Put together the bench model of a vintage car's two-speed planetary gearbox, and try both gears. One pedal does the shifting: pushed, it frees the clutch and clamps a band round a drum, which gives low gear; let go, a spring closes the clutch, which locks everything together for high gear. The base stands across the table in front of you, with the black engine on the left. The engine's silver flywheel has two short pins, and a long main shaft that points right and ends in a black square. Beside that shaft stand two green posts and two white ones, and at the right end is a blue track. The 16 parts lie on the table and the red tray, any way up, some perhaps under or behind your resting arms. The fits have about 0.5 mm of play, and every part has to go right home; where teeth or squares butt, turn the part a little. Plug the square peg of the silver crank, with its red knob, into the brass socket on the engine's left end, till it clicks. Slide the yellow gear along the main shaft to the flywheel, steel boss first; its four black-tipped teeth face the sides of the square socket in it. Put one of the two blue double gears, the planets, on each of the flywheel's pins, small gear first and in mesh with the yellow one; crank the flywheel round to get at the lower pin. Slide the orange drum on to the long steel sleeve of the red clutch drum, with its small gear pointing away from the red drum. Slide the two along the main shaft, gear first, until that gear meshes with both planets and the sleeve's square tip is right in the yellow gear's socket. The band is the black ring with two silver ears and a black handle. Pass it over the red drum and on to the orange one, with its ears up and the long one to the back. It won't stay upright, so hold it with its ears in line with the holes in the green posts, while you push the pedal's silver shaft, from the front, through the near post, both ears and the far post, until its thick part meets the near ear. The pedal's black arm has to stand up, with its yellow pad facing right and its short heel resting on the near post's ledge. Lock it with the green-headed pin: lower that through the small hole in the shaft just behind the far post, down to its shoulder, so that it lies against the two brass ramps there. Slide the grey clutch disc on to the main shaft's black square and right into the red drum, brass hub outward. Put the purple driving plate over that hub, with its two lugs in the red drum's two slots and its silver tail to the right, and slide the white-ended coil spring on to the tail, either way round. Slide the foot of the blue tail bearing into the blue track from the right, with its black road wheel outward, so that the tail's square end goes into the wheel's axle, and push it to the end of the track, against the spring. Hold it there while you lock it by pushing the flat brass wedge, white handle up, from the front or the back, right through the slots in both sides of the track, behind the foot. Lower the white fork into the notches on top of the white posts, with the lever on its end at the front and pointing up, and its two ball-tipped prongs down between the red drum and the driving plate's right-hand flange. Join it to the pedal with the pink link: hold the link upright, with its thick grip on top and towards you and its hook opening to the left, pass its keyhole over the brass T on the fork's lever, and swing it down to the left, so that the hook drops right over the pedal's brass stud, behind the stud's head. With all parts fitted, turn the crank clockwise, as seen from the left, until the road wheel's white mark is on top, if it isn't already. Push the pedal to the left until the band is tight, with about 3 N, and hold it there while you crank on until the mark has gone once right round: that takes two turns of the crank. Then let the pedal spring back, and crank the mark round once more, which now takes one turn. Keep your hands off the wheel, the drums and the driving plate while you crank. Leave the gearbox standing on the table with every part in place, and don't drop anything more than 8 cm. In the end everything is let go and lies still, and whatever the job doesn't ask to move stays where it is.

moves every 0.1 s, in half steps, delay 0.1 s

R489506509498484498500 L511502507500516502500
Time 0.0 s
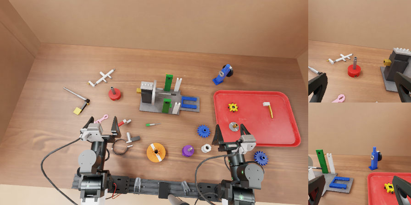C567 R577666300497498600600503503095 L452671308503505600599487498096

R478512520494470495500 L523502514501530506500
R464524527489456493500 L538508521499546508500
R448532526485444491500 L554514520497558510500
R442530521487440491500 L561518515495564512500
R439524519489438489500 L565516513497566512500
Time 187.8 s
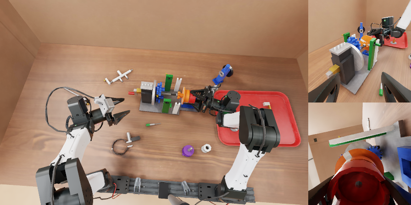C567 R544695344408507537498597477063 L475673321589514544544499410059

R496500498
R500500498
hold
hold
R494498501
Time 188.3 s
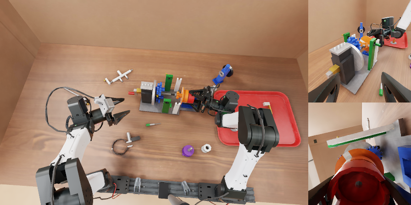C567 R543695344408507538497597476063 L475673321589514544544499410059

R488498501
R486498501
R484500503
R482500504
R484500503502498500490
R482500504
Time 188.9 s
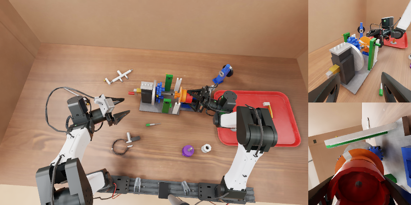C567 R541695344408507538498597476063 L475673321589514544544499410059

R482500504
R482500504
R480500504
R478500504
R476500504
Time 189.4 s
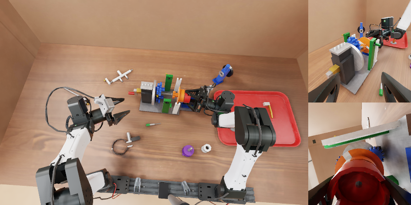C567 R539695344408507538498597476063 L475673321589514544544499410059

R472500504
R466500505
R464500505
R500500500500500500490
hold
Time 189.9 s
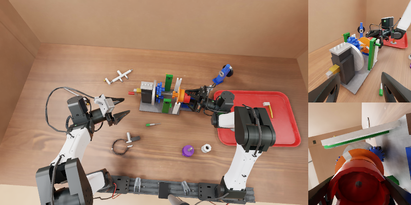C567 R538695344408507539497597475063 L475673321589514544544499410059

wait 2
R494502502
R490502505502498500490
R486502505
R480502506
R474502506
R470502506
R470502506
R464500507
R458500508
R454500508
R500500500500500500490
R500500500
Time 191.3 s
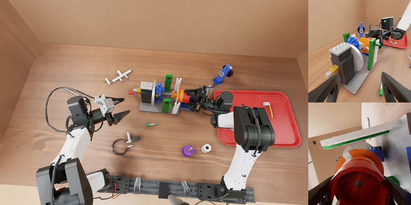C567 R537695344408508539497597475063 L475673321589514544544499410059

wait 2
R496502500
R494504501498496500490
R488506499
R482506500
R476506500
R476508500
R470508501
R464508501498494500490
R464508501498494500490
R458506502498494500490
R452508502498494500490
R452506502498494500490
R446508503498494500490
R444506503498494500490
R460508503498494500490
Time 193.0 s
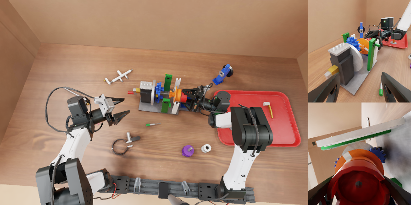C567 R534695345409508540497597474063 L475673321589514544544499410059

R466508501498492500490
R464508501498492500490
R464508501498492500490
R460508501498492500490
R456508502498492500490
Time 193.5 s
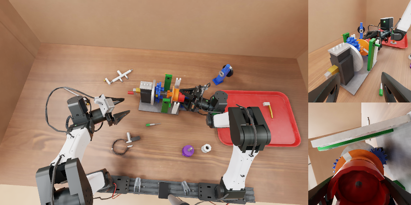C567 R532695345409508541497597474063 L475673321589514544544499410059

R464508501498492502490
R470508501498490502490
R468510501498490502490
R468508501500490502490
R462508501500490500490
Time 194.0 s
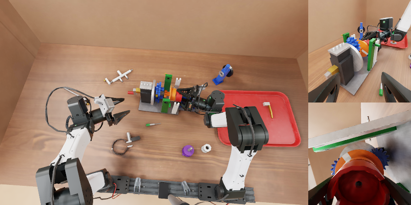C567 R528695346409509541497596474063 L475673321589514544544499410059

R464510501500490500490
R468508501500490502490
R470510501500490502490
R470510501500490502490
R472510500500490500490
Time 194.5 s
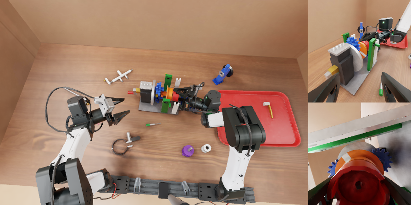C567 R525695346409509541498596474063 L475673321589514544544499410059

R472510500500490500490
R472510500500490500490
R474510500500490500490
R478510500500490502490
R482510500500490502490
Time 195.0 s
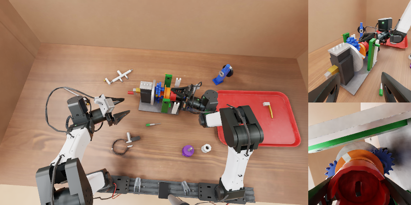C567 R522695346409509541498596473063 L475673321589514544544499410059

R482510500500490502490
R484510499500490500490
R486510499500490500490
R492510499500492500490
R492510497500494500490
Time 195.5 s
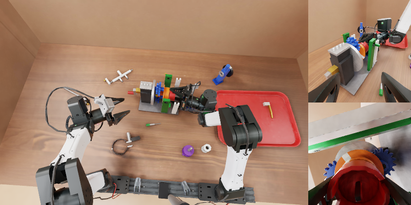C567 R520695347409509540498596474063 L475673321589514544544499410059

R492510497500494500490
R496506498500496500490 L485506507488490499486
R498502500500498500490 L469514515476478498486
R498502500500498500524 L456518520468468499493
R498502500500498500524 L448520524464464501500
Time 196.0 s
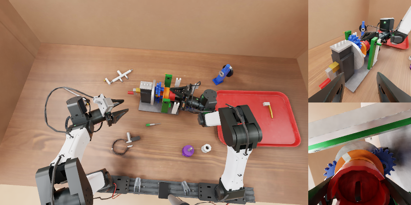C567 R520695347408509539498596474066 L473674322587516547549493413046

R498504502500500500516 L446520525462462501500
R504510502 L444516531466460503500
R516508497 L441508535468460505500
R527506490 L441508533466458503500
R538504479 L439508533466458503500
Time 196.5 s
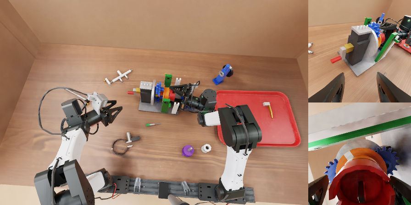C567 R519694346408508538498597475086 L465680324576528558564473428046

R547502468 L438510531466458503500
R553494465 L437508533466458505500
R551484464 L436510531466458505500
R551486464 L434512532464458505500
R551488462 L434518532462456503500
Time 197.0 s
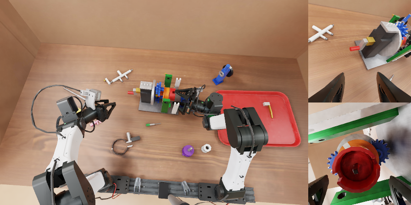C567 R526694341408508538497596472086 L455683329560546566580458456046

R551488462504504498500 L432522532462456503500
R551488462506502496500 L432524530462456501500
R547484462517502489500 L432522528462456503500
R543480462528502480500 L432522528462456503500
R535478465542502472500 L430520528462456503500
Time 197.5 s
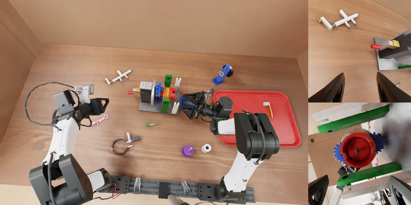C567 R535692334408510538499596473086 L446687333544563564586451488046

R532476471552502470500 L432522526462456503500
R530480473555502467500 L432522526464456505500
R530486473553504465500 L432520524464456505500
R532486475555504465500 L434520524462456505500
R532486477555504463500 L434520524462458505500
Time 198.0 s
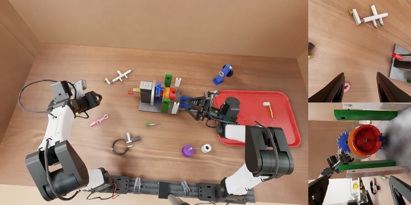C567 R539688329410515540516599498086 L436691337530578555585452522046

R534490479555506463500 L434522526464458505500
R532492479555508463500 L436522523464458505500
R535494481553508463500 L438522521464458505500
R534498479549508464500 L436522521464458507500
R535496481549510462500 L436522521462458507500
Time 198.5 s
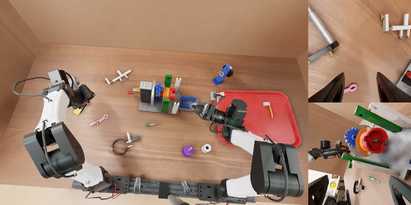C567 R543683325412518545533590528086 L426695341519590538576462552046

R534496479549510462500 L436522521462456507500
R535498481549510462500 L436522521464456507500
R535500481547508462500 L435524519465458509500
R534502479545508464500 L433524518465458509500
R534502479545508464500 L431526518463458509500
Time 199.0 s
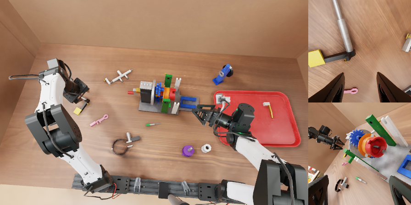C567 R547679321417520552550569553086 L417699345513598517561479576046

R532502477543508464500 L445520513475468508500
R532504477543510462500 L460514507487478509500
R532504477543510462500 L476506496495488508500
R534504479543510464500 L480502498497492508500
R527512486528508474500 L481504494495494506500
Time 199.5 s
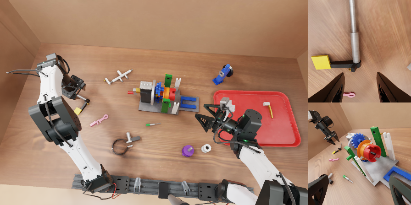C567 R551674318421519559561539569086 L412701347510599507550489586046

R525514486524508476500 L484504495497496506500
R525514486522508476500 L486504497496496504500
R525512484522508478500 L490504497
R521516488515508483500 L494504499
R519518486513508485500 L498506498
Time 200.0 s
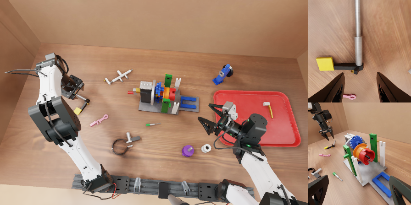C567 R554672316424517563565516574086 L410701347507600506548491587046

R519518486515508485500
R521514484517508483500
R521514486517508483500
R517514489511508487500
R513522491501506492500
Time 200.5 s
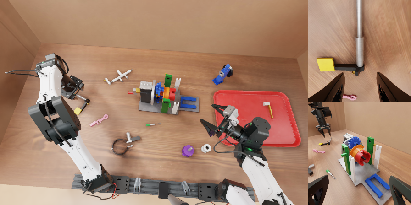C567 R556670314426515566567500574086 L409702347507600505548492587046

R511524493498506496500
R512522495496506498500
R510522495496506498500
R510522495496506498500
R508518497496506498500
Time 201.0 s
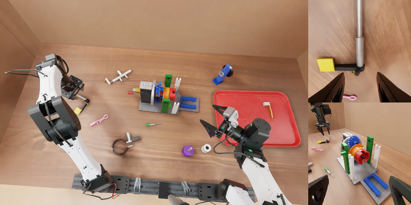C567 R556671313427516566567498574086 L409702347507600505548492587046

R508510499
R506506501
R502504500
hold
hold
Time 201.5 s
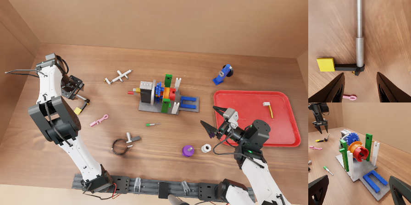C567 R557673313429517568569498573086 L409702347507600505548492587046

hold
hold
L487516509502500500500
L471532516504500502500
L475532512
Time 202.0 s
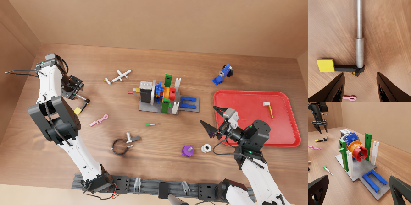C567 R558673313429517568569499572086 L409702347507600505548492587046

L479536514
L485532517
L487530517
L491530511
L495524510
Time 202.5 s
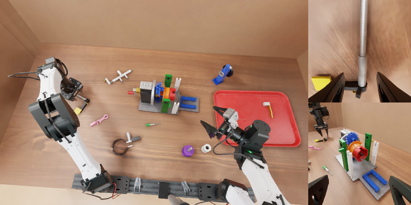C567 R558673313429517568569498572086 L405711349507600505546492588046

L499522508
L502524504
L504524500
L508526495
L509530493
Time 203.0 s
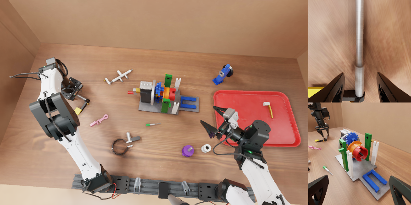C567 R558673313429517568569499572086 L403713352505600508546490588046

L511532491
L511530489
L511524489
L509520491
L509518491
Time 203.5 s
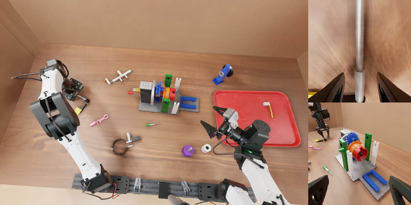C567 R558673313429517568569499572086 L403715352505600508546490588046

L509518491
L509514493
L508508497
L504504500
L502504498
